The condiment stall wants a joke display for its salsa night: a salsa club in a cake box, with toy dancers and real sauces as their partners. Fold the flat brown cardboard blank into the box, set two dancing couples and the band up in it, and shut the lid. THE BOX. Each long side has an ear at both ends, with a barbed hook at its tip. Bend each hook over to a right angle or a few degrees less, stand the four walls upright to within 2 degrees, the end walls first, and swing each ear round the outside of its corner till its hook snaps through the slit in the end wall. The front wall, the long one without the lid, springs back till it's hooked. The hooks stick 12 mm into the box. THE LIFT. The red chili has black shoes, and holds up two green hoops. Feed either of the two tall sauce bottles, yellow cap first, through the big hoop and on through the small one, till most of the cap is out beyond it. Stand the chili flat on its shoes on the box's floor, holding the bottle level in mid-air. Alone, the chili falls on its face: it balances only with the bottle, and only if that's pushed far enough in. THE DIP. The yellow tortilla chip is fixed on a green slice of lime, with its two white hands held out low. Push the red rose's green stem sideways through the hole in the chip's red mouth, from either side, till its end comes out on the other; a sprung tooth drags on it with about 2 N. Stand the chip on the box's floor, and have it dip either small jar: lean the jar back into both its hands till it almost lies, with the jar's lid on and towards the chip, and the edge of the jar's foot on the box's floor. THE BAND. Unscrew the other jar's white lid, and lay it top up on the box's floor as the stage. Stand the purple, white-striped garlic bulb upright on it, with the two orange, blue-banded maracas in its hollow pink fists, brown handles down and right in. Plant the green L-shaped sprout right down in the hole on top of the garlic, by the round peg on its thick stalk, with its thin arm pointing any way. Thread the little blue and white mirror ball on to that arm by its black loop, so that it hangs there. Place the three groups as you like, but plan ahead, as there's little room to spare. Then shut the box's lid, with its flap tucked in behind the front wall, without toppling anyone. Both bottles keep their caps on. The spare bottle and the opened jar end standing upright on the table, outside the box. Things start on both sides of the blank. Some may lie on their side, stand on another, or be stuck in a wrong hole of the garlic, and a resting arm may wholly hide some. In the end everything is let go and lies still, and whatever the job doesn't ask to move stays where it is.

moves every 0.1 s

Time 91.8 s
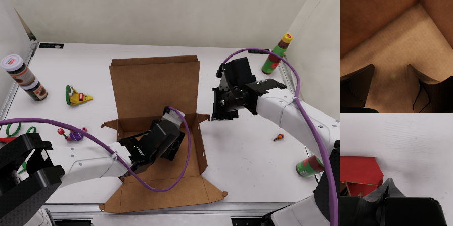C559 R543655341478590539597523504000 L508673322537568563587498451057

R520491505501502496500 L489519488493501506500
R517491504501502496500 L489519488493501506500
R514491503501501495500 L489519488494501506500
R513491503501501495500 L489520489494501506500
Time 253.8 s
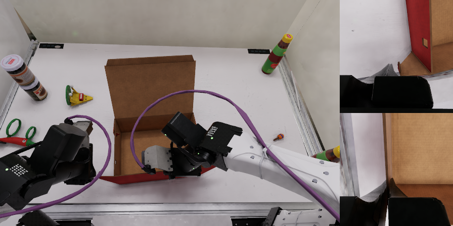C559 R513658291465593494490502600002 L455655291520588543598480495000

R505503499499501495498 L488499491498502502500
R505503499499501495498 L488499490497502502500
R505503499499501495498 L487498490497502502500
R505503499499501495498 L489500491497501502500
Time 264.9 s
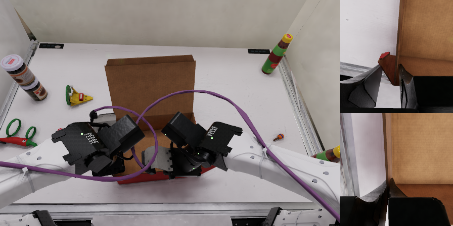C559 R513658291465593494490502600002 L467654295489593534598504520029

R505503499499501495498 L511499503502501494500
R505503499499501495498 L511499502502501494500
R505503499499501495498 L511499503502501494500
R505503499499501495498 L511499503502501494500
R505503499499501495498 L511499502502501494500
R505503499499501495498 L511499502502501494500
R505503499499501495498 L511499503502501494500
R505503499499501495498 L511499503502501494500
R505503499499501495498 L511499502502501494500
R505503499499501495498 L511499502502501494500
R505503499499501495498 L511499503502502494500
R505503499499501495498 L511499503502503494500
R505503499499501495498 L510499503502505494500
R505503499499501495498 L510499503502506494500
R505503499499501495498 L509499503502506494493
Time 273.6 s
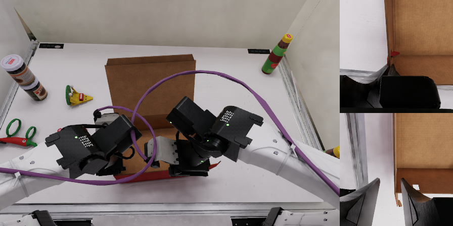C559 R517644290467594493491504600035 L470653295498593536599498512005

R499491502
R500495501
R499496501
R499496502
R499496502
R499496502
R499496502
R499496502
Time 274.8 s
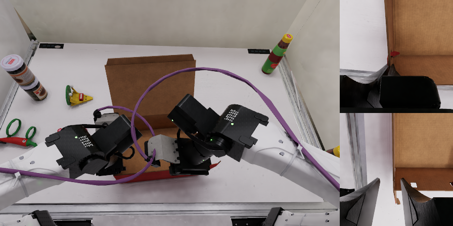C559 R516641291465593494490502600035 L470653295497593536599498512005

hold
hold
R503499503498506500489
R506497506496512500489
R510495508493519500491
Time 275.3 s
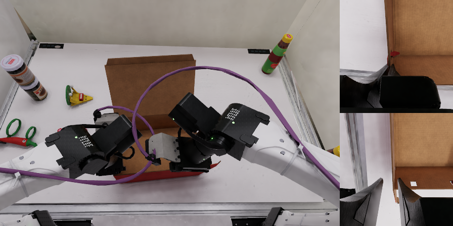C559 R517641292465593495494503600025 L469653295497593536599498512005

R513495509491525500500
R516497506490528500487
R517499503490530500488
R519500501491531501479
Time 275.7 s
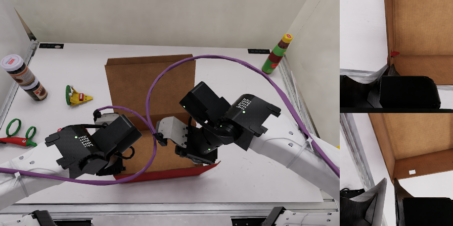C559 R521639296464593499519509598010 L469653295497593536599498512005

R521503499492531501487
R525509498492532500493
R526514498492532499500
R526515500493533499500
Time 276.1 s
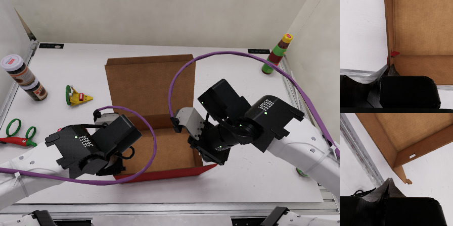C559 R528638296462592504545514588000 L469653295497593536599498512005

R526515503495533500500
R526515504497533500500
R526514505499533501500
R526514506500533501500
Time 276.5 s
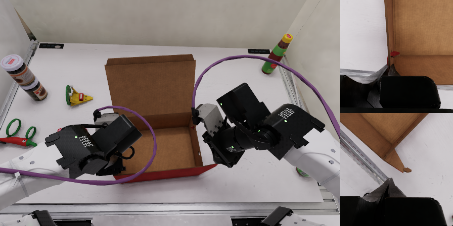C559 R536639297463592513568517571000 L469653295497593536599498512005

R526514507500533502500
R526513508500533502500
R525513508501531502500
R518512506500524501500
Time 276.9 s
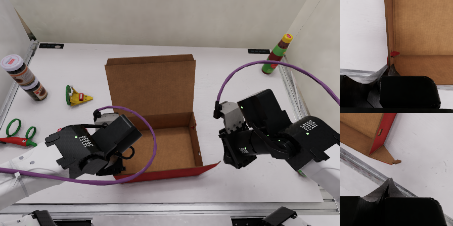C559 R543640298464590524583519552000 L469653295497593536599498512005

R515515506500520501500
R512518506500517500500
R512521506500516500500
R510517505500513499500
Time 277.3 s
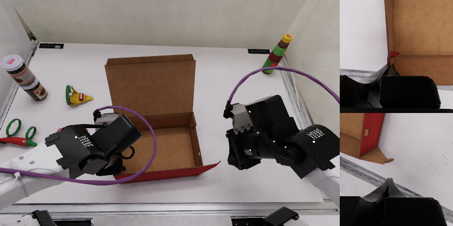C559 R547642299467590530590520538000 L469653295497593536599498512005

R506516506500509500500
R504516506500507499500
R503520505499505499500
R503521504499505499500
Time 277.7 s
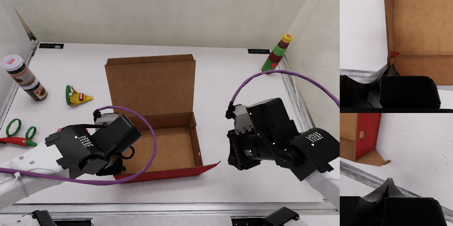C559 R547644299468589531591520535000 L469653295497593536599498512005

R503519504499504499500
R503516504499504499500
R503512504500504499500
R503511504500504499500
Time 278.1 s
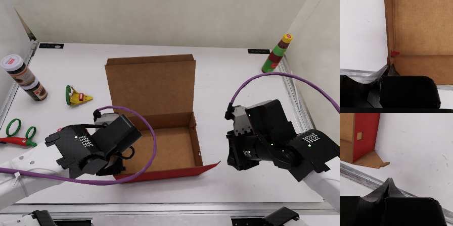C559 R547645299468589532591520535000 L469653295497593536599498512005

R503512503499504499500
R503512503499504499500
R503512502499504498500
R504512502499504498500
R504512502499504498500
R503512502499504498500
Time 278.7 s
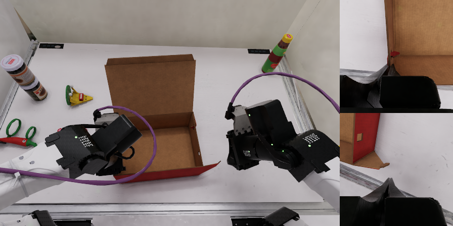C559 R547645300468589533592520535000 L469653295497593536599498512005

R503512502498503499500
R503512502498503499500
R503512502499503499500
R503512502499503498500
R503512502499503498500
R503512501498503498500
R503512501498503499500
R503511501499503499500
R503512501498503499500
R503512501498503498500
R503512501498503498500
R503512501498503498500
R503512501498503499500
R503512501498503499500
R502511501499503499500
R502509502499503499500
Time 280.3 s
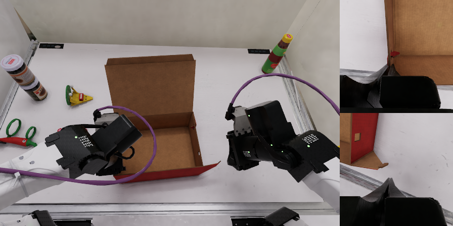C559 R548646300468589532592520534000 L469653295497593536599498512005

R502508502
R502508502
R502508502
R502508502
R502508502
R502508502
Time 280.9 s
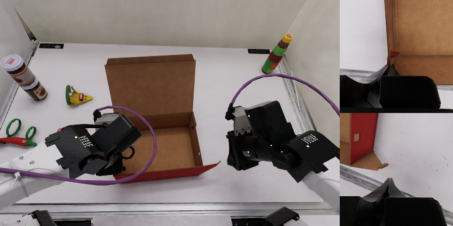C559 R548647300469589532592520533000 L469653295497593536599498512005

R502507502
R502505501
R501502501
hold
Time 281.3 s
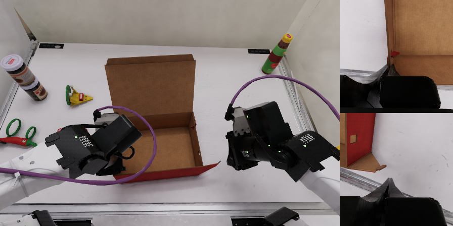C559 R548648300470590532593520532000 L469653295497593536599498512005

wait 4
R500511499
R499520499
R499518499
R495513502501501500500
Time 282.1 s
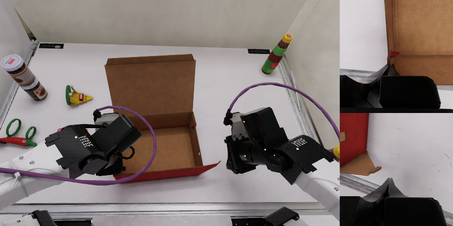C559 R549654299471591531593519530000 L469653295497593536599498512005

R491508505
R488506506
R487504504
R487500505
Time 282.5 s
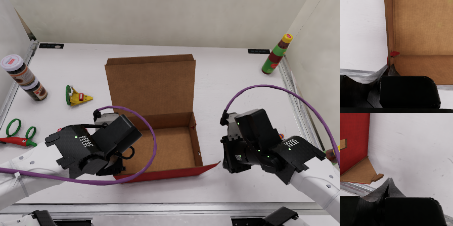C559 R546656300471591532594519530000 L469653295497593536599498512005

R488498505
R489497505
R489496505
R488495505
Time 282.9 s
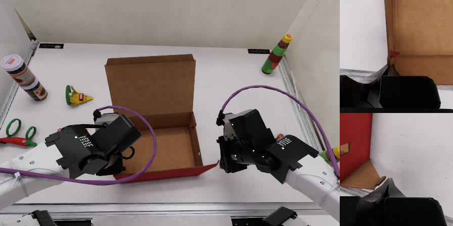C559 R544657300472591531594519529000 L469653295497593536599498512005

R487493505
R487492504
R487491504503500502500
R489491505503500502500
